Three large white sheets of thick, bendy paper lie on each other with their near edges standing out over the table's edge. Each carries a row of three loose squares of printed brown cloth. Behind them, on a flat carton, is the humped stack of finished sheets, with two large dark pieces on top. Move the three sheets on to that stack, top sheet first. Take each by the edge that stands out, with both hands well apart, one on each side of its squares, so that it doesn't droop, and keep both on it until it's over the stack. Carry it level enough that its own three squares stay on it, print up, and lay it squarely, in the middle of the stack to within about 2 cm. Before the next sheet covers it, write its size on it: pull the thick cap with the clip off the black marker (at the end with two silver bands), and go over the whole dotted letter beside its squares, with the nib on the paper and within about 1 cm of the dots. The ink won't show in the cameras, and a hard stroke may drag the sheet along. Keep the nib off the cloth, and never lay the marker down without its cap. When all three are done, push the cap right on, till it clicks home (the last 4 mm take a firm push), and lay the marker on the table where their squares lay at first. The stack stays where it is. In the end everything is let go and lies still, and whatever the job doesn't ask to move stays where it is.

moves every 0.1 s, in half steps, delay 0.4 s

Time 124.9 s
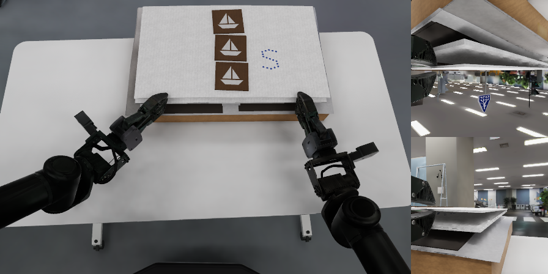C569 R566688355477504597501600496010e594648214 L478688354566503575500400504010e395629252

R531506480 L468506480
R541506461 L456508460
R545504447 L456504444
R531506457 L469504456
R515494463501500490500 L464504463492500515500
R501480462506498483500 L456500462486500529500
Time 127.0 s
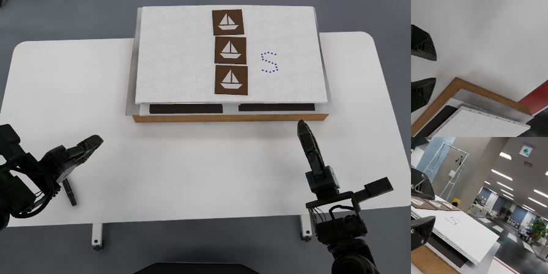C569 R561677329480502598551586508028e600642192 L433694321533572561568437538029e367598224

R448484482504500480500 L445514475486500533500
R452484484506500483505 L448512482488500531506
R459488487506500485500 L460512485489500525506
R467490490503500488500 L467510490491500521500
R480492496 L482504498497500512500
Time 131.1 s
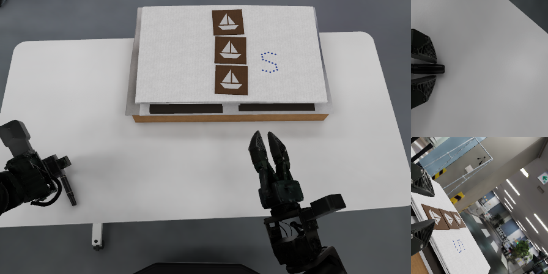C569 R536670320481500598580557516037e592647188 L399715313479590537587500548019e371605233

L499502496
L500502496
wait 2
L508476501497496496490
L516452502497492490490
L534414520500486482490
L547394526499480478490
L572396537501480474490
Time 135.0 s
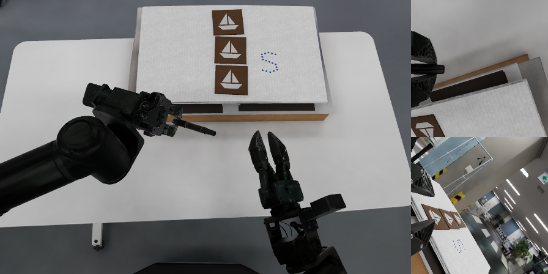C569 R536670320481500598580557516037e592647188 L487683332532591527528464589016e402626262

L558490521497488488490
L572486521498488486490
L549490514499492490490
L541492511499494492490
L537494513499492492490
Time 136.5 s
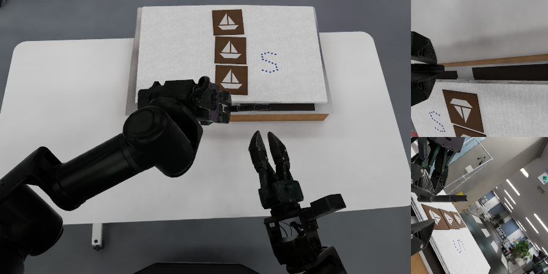C569 R536670320481500598580557516037e592647188 L519680340546583531503464593016e428635267

L501494506
L500494504
L501494504
L501494504
L502496502
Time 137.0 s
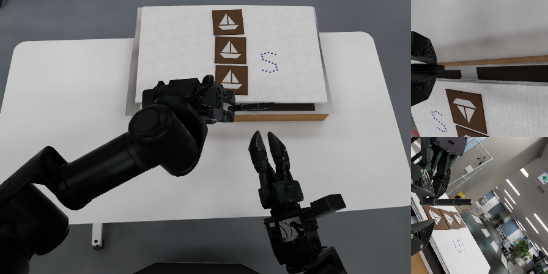C569 R536670320481500598580557516037e592647188 L521680340547583531502464593016e430636267

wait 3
R492500517
R484500534
R476502549
R475502553
R478500550
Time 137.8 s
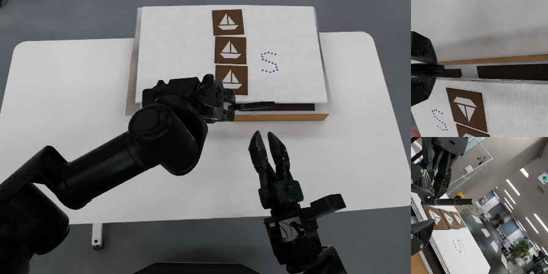C569 R535670321480500598580557516037e591647189 L521680341547583531501464593016e430635267

R488498529
R493500523500502500494
R495504526500500500494
R493502527500500500495
R498502516
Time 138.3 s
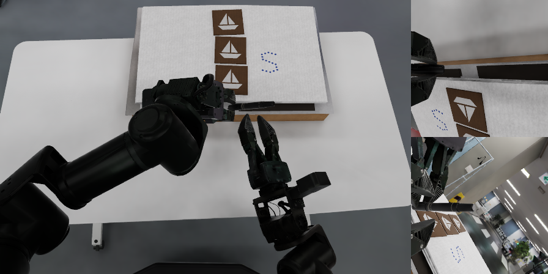C569 R530670332480500598580557516037e586652197 L521680341547583531501464593016e430635267

R499502512
R498504514
R496502516
R496502516
R498504516
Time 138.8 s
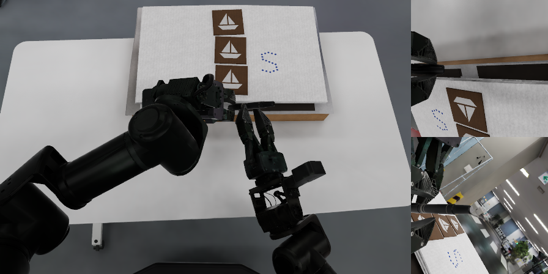C569 R529670337481500598580557516032e583654201 L521680341547583531501464593016e430635267

R499504512
R499502506500500500469
R500504502500500500469
R500504500500500500478
R500504500500500500486
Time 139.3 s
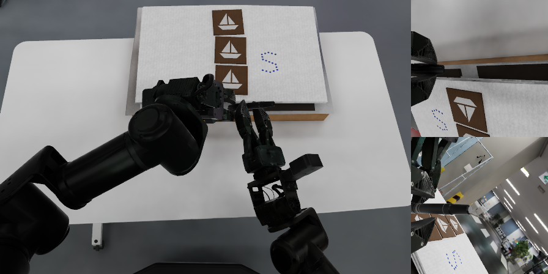C569 R528670340481500598580557516032e582655203 L521680341547583531501464593016e430635267

R500504500500500500486
R500502500500500500486
hold
hold
hold
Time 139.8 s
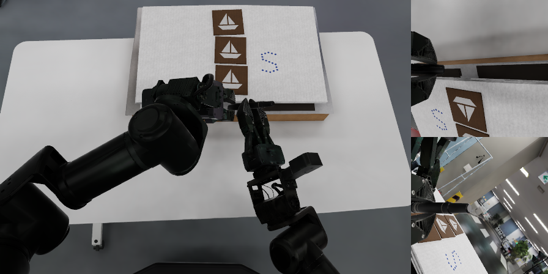C569 R528670341481500598580558516015e582655204 L521680341547583531501464593016e430635267

hold
R509492495
R515482492
R530462486
R539446481 L493502505
R548432484502500498490 L489502509
R552436490 L491502505
R543448495 L496500501
R529476526492500487490 L486500516505502505490
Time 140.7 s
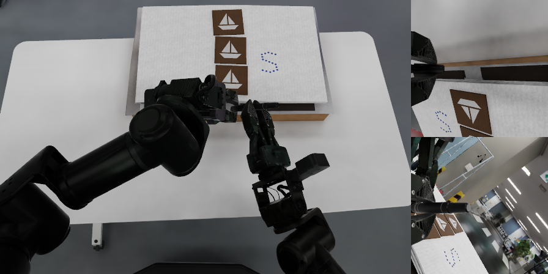C569 R531667339481501598580558515015e586653202 L523679340548582530502464593016e430635267

R523496555483500478490 L474500533509504509490
R523480557490500481490 L474500531509502509490
R517482557492500483490 L467500536511504511490
R515498562488500482490 L460500547514506516490
R517496573488500480490e496496568 L449500558518504520490
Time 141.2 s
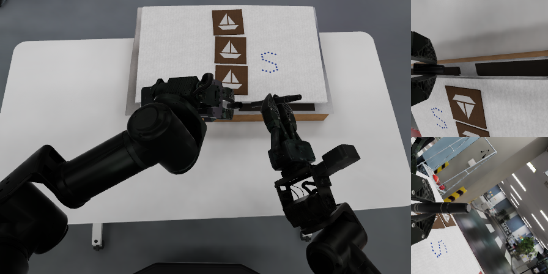C569 R541659340481509598584553511015e597646203 L520679343546583532503462592016e429634268

R511490546493500489490e495500542 L472500535511504511490
R512488548495502489490 L472502533509504511490
R515502558488500484490 L460502546512506516490
R516498570486500482490 L449500558516506518490
R510486548495500489490 L467500536511502511490
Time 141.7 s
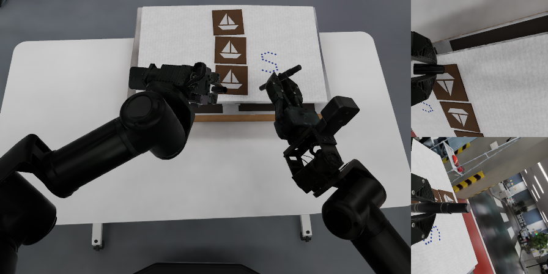C569 R545660354483523596591540506015e600644218 L510679354537583541511452587016e426630271

R506490547493500489490 L470500535511502511490
R511506558486500484490 L464500544514506516490
R515496572488500480490 L451500556516506520490
R510488548495502489490 L468502534508504513490
R507492545493502489490 L470502533509504511490
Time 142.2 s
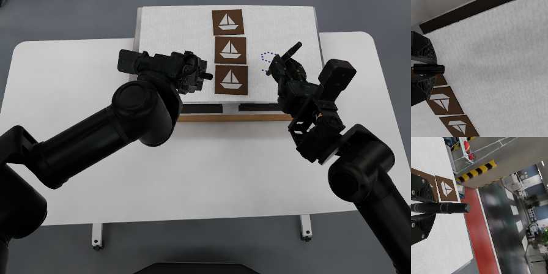C569 R548663366487535593596529502015e598641231 L501679365529583548520445581016e424626273

R511506558486500484490 L462500546514506516490
R513498572486500482490 L447500556516504518490
R508486549495500489490 L468500534509502511490
R503496539495500489490 L468502532509502511490
R507520541490500487490 L462500546514506516490e506498503
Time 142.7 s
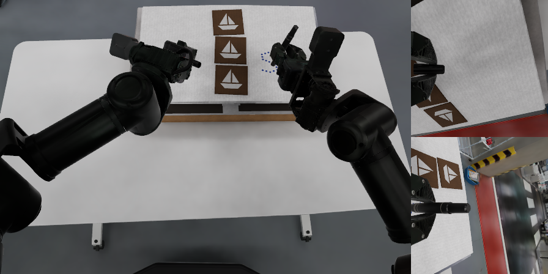C569 R552666379493547588599515499015e594637246 L492679376521580556531440573016e423623275

R504518549488500486490 L455502553516506518490e510498503
R502504532493500491490 L474504531509502511490
R498510518 L486524514509504511490
R501526508 L495534511510506513490
R500532504 L491546505508504513490
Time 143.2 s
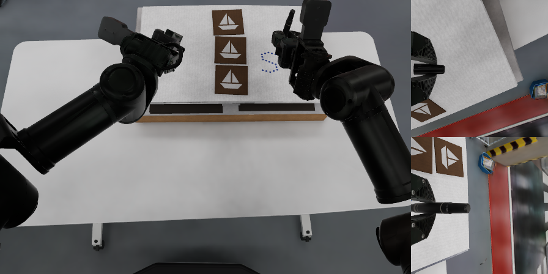C569 R555670391500556583600503498015e587630259 L481679388513574565543436564016e423620276

R498526502 L498536504507504511490
R498520502 L498530502505502509490
R498510502 L500524500
L502524496
R496496501 L502520496500502502490
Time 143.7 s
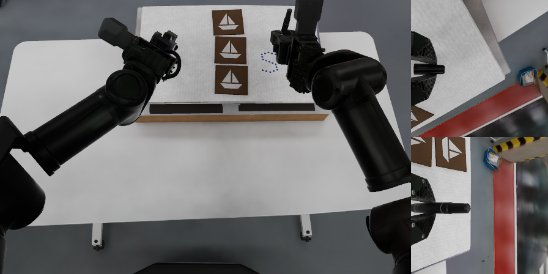C569 R555675395502558581600500498015e583628264 L477684393507569572551435557016e426622276

R498496502 L504520497
R498496502 L504520497
R498496502 L504518497502502500490
L504512497
L503510494
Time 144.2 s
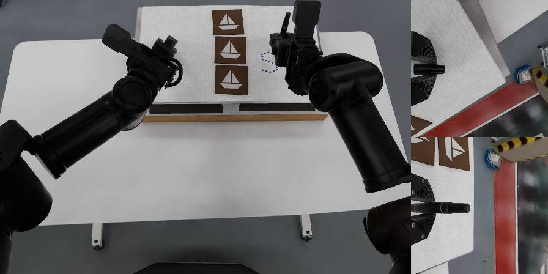C569 R555678395502558581600500498015e582629264 L477689393506567574554436555016e428623275

L501510494
L501510494
L503510492
L503508494
L503508494
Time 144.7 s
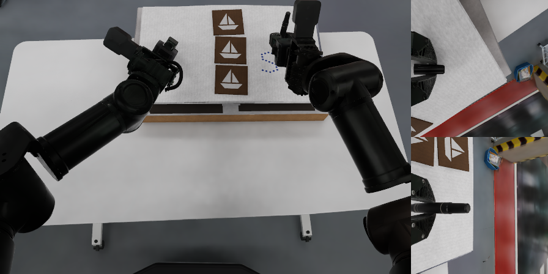C569 R555677395502558581600500498015e582629264 L477690394506566575554435553016e429624275

L501508494
R500504500 L501508494
R500508500 L503508494
R500512498 L503508494
R502516496 L503508494
R502518498 L501508494
R502518498 L501508494
R502518496 L503508494
R502520496 L503508494
R503524494 L503508494
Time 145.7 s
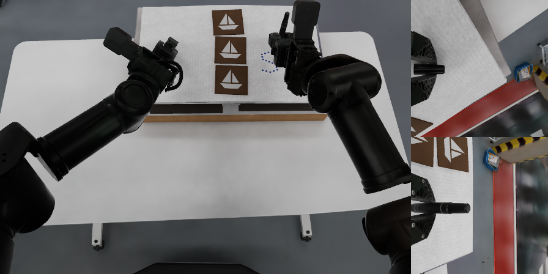C569 R555678395501557582600500498015e581629263 L477690394506566575554435553016e429624275

R500500500500500500490 L501508494
R500500500 L501508494
L503508494
R502504498 L503508494
R502506498 L503508494
